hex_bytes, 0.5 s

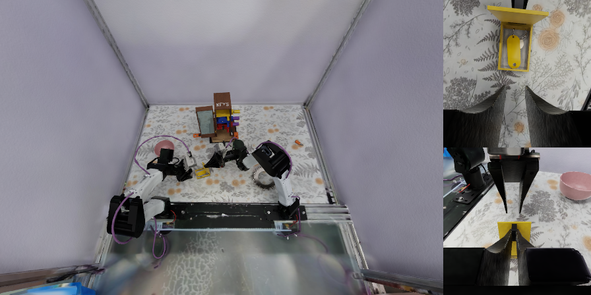R -95 868 403, -96 0 -29, -29 1 96, 8. L -191 912 368, 69 69 24, 37 -4 -93, 29. Camera 957, -2 86 51, 100 2 0

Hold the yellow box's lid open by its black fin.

800800800800800800FFF800804808805818807ABA
